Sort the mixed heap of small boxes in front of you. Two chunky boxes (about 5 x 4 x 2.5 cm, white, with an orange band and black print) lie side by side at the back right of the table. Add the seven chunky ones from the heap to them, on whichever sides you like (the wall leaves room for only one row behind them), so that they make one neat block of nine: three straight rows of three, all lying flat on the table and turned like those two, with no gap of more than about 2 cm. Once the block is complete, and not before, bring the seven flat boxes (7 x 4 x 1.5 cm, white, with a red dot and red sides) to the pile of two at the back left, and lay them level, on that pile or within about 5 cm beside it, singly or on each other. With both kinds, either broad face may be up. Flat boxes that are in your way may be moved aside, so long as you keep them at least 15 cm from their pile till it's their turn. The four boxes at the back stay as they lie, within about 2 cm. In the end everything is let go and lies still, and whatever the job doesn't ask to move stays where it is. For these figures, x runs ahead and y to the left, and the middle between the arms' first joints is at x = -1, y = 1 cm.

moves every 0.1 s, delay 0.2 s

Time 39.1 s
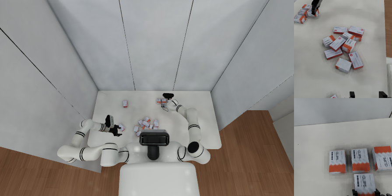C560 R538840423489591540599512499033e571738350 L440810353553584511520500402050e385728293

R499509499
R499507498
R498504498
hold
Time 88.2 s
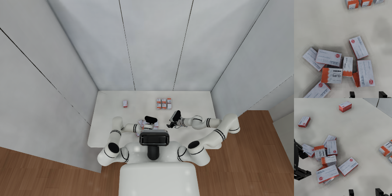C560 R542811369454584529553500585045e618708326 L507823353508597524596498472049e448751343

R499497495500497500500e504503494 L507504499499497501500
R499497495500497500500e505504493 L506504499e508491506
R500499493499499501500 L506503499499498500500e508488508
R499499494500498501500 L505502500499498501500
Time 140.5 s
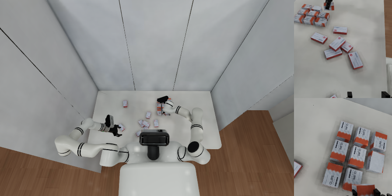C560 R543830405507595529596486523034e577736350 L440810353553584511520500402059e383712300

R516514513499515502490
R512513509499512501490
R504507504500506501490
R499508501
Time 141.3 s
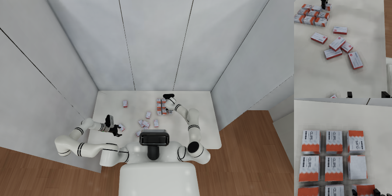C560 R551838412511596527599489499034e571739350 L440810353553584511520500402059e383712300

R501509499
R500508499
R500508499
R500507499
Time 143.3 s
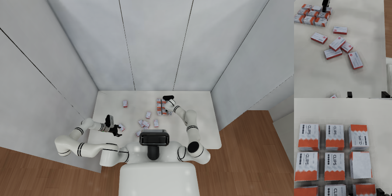C560 R551842411511596526599489499048e569741349 L440810353553584511520500402059e383712300

R501487501
R500487497501496501500
R498486494501492502500
R502485487502488502500
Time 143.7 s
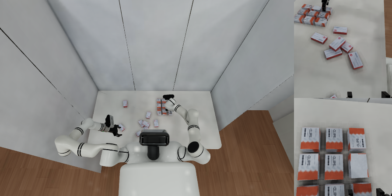C560 R550836410509596528599490503048e576738348 L440810353553584511520500402059e383712300

R501482483503484503500
R501484478503483504500
R502485477504484504500
R500485475504483504500
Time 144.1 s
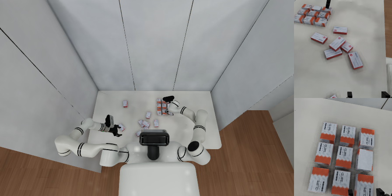C560 R548830404499595532597494523048e589736345 L440810353553584511520500402059e383712300

R500484474503483504500
R499484474503483505500
R498484473503484505500
R499485475503485504500 L512509501501497499500
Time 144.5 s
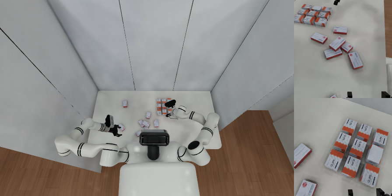C560 R546824393484593534588498547048e603733338 L440810353553584511520500402059e383713301

R498487477503486503500 L523518501501494499500
R499491483502490503500 L524518499500494499500
R498491483502490503500 L523518501501494499500
R498489481503488503500 L526521503501493499500
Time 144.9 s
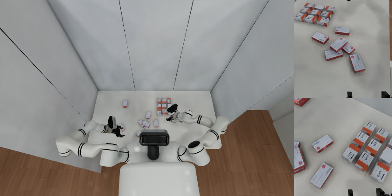C560 R545819384472590534577500564048e612728330 L446815353553583514527499404059e383716301

R498491482502489503500 L524519501501494499500
R499492482501490503500 L524518503502495499500
R497491481502489503500 L523520502502494499500
R497491482502490503500 L522518502502495499500
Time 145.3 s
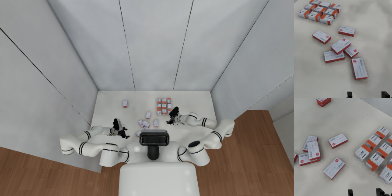C560 R543815377464588531565500576048e617724325 L455824353552583520538499407059e384720305

R499495490501495502500 L514509503
R500496491501496502500 L512507503502500500500
R498495490501494502500 L511510502
R498496490500495502500 L511510499501499500500
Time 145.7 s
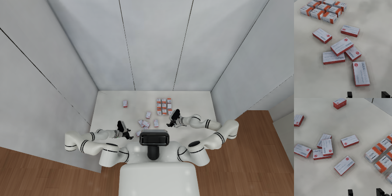C560 R542812370457585529555500583048e620720321 L462830353551582525544500410059e386726309

R498496493501496501500 L508509499e503521487
R499497493501497501500 L507507498501499500500
R499497494500497501500 L505506499
R499498495 L505506499500499499500
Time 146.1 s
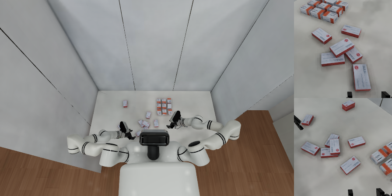C560 R542811368454585528551500586048e621718320 L465832353551582526545500411059e387732306

R498497497501498501500e502501496 L505505500
R498497497501497501500e502502495 L505504500500499500500
R499498496500498501500 L504504500500498500500
R499499498 L503503499
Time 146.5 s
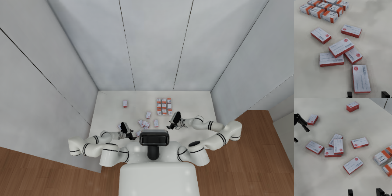C560 R541810366453584526548500588048e622717319 L466834353551582527547500412059e388736304

L501502499
hold
hold
hold
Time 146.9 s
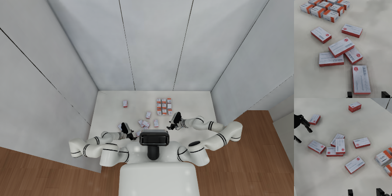C560 R541810365452584526547500588048e622717318 L467835353551582528548500412059e390740303

hold
L511505506
L521511512
L525512514
L523513513
L517513509
L512513507
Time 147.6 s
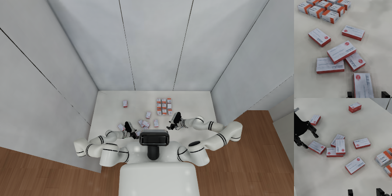C560 R541810365452584526547500588048e622717318 L475840358551582528548500412059e395747306

L507510504
L506506503
L503502502500501500463
L501501501500501500463
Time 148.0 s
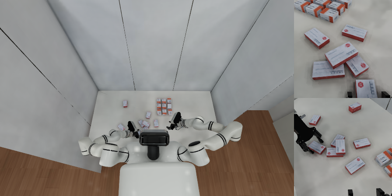C560 R541810365452584526547500588048e622717318 L479844359551582528548500412059e398751308

L500499501500500500473
L499500500500500500488
L499500500500500500491
L499500500500500500491
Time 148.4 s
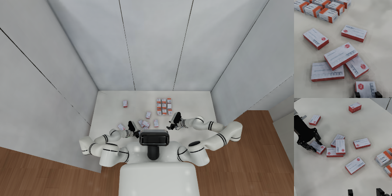C560 R541810365452584526547500588048e622717318 L479845359551582527547500412031e399751309

L500500500500500500491
L500495500
L500490500
L499484501
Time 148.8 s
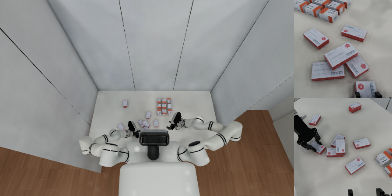C560 R541810365452584526547500588048e622717318 L479844359551582527547499412031e398750309

L499481500
L499488500
L498497500
L497501499
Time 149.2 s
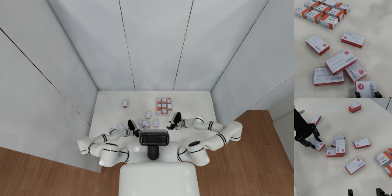C560 R541810365452584526547500588048e622717318 L480837360551581527547500412031e397749308

Le501503495
Le501503495
L501500498
hold
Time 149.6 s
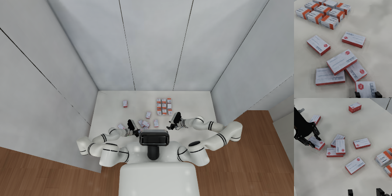C560 R541810365452584526547500588048e622717318 L479838360551582527547500412031e397749308

hold
hold
hold
hold
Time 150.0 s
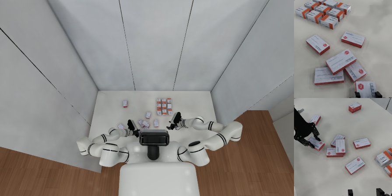C560 R541810365452584526547500588048e622717318 L479838359551582527547499412031e397749307

hold
L494494513501494500490
L487488525501488500490
L487488525501489500490
L486491524500489500490
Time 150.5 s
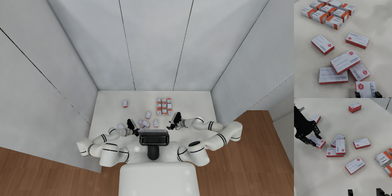C560 R541810365452584526547500588048e622717318 L477835365549581532555500417031e397750306

L484492528499488500490
L485493527500489501490
L486495528501489500490
L485496531501488500490
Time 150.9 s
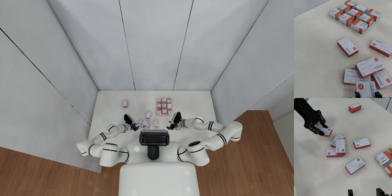C560 R541810365452584526547500588048e622717318 L471832375542582539568500427031e398751307

L484496530500488500490
L486497530500489500490
L484499532500488500490
L485499531501489500490e512510509
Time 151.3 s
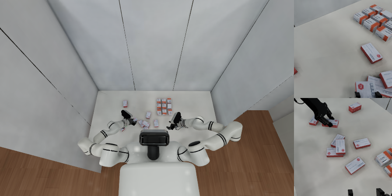C560 R541810365452584526547500588048e622717318 L465831387535582546580499440031e401753309

L486499530501489500490e514510510
L485500531500487500490
L486499530500489500490
L487498530500490500490
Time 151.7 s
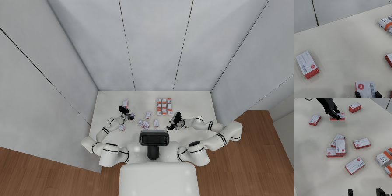C560 R541810365452584526547500588048e622717318 L458831400526582552589500455031e406756313

L485499531500489500490
L486498531501490501490
L486499531501490500490
L485499533500489500490
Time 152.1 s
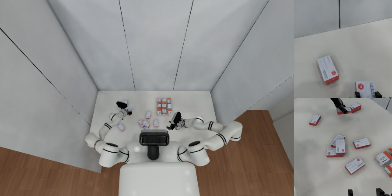C560 R541810365452584526547500588048e622717318 L452831412518582555595500469031e411757320

L485498533501489500490
L487497533501487500490
L487498531501486500490
L493497523501491500490
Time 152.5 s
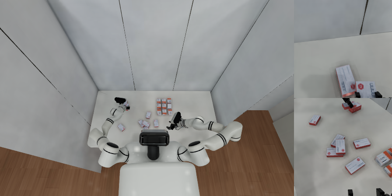C560 R541810365452584526547500588048e622717318 L445832425508582557599500487031e417756328

L495501518501492500490
L493504517500491500490
L496504516500493500490
L498501515501495500490
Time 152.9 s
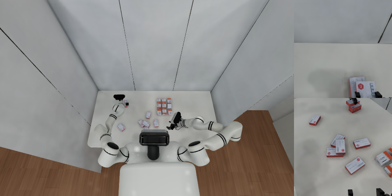C560 R541810365452584526547500588048e622717318 L441833432499582557600500502031e424754335

L498501512501496500490
L500503507
L502504504
L501505502
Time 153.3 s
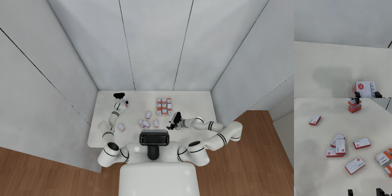C560 R541810365452584526547500588048e622717318 L439834436495582558600500508031e429753338

L501502502
L502502501
L502504502
L501505502
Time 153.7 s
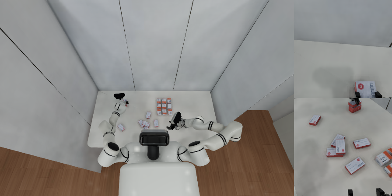C560 R541810365452584526547500588048e622717318 L439836436495582558600500508031e430753339

L502502502
L502500501
L502499501
L502499501
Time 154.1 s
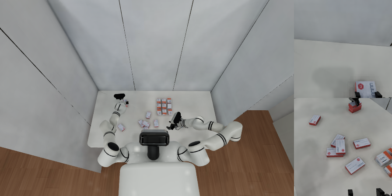C560 R541810365452584526547500588048e622717318 L439838437495582558600500508031e431753339

L502499500
L502499500
hold
hold
hold
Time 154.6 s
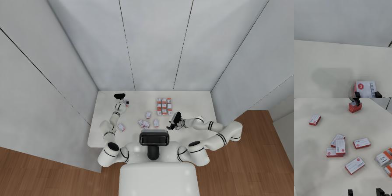C560 R541810365452584526547500588048e622717318 L440837437496581558600500508031e431753339

L499501500500500500520
L499501500500500500520
L500500500500500500515
hold
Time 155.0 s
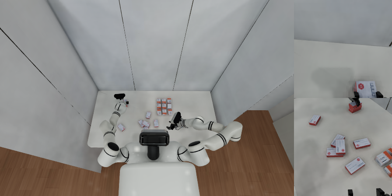C560 R541810365452584526547500588048e622717318 L439838437495581558600500508046e431753339

hold
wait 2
L500492500
L500484500
L507484495500502501510
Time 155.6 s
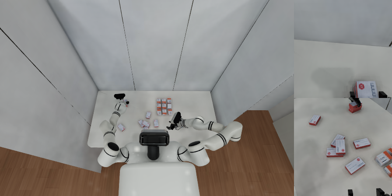C560 R541810365452584526547500588049e622717318 L440837436496582558600499508049e430753339

L514490487499504501510
L522494481498505500507
L524495479498505500500
L522496482499505501500
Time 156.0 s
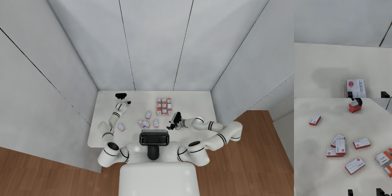C560 R541810365452584526547500588049e622717318 L446831432499582557600499503058e427754336

L523499481499505501500
L526500479498505500500
L529501478498505500500
L528501479499504500500
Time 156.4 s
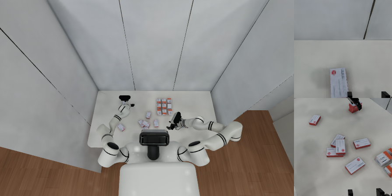C560 R541810365452584526547500588049e622717318 L457830424502583555600500496059e426757333

L529501478499504500500
L528501478499504500500
L529500478499504500500e501500501
L529501478498505500500e500497504
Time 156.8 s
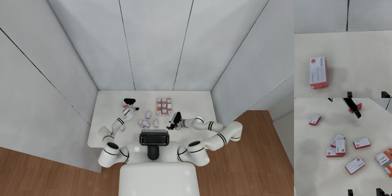C560 R541810365452584526547500588049e622717318 L468830415506584554599500490059e428760330

L528499480499506501500
L529501480499505501500
L531503479499505500500
L527503481499504500500e504495508
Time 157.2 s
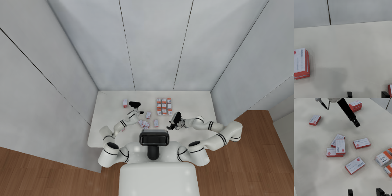C560 R541810365452584526547500588049e622717318 L480831405509585551599500483059e429760331

L517501488e498491511
L512500493500504501500
L513501492500504500500
L515502490499503500500
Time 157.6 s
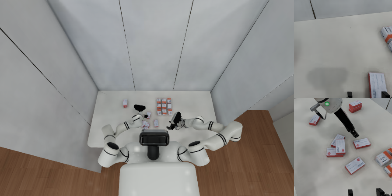C560 R541810365452584526547500588049e622717318 L488833398511586550598500478059e432760332

L512502492e502493509
L509501495500502500500e500490512
L507500498501503500500
L506500498
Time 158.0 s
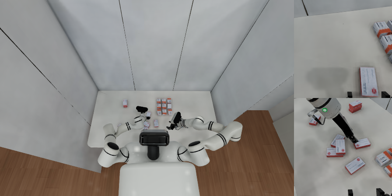C560 R541810365452584526547500588049e622717318 L492834395512587548597500476059e433759334

L507500497
L506500497500501500500e501492509
L505501497e500489511
L505499500500502501500
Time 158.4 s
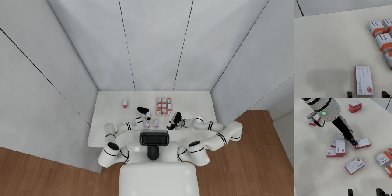C560 R541810365452584526547500588049e622717318 L494835393513587548597499476059e433758335

L503499500
L501499501
L501499500
hold
